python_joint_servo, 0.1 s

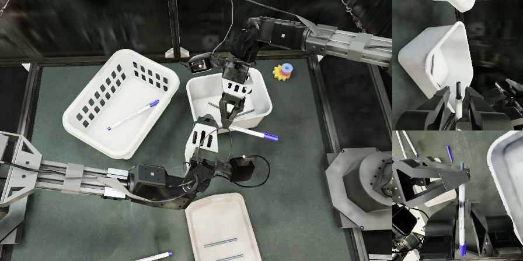R joints -39 11 11 35 77 -29, 137 -114 155, -52 27 -81, 77 -28 -58, 8. L joints -6 34 -8 71 65 -19, 144 -76 148, 82 -32 -48, 46 -15 88, 19. Camera -154 -27 796, 40 -2 -92, -5 -100 1
right.servo_j([-0.687, 0.197, 0.199, 0.606, 1.350, -0.512])
right.gripper.move(0.008)
left.servo_j([-0.101, 0.601, -0.140, 1.233, 1.139, -0.327])
left.gripper.move(0.019)

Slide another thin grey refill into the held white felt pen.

right.servo_j([-0.691, 0.202, 0.195, 0.599, 1.354, -0.511])
right.gripper.move(0.000)
left.servo_j([-0.103, 0.602, -0.148, 1.232, 1.141, -0.319])
left.gripper.move(0.020)
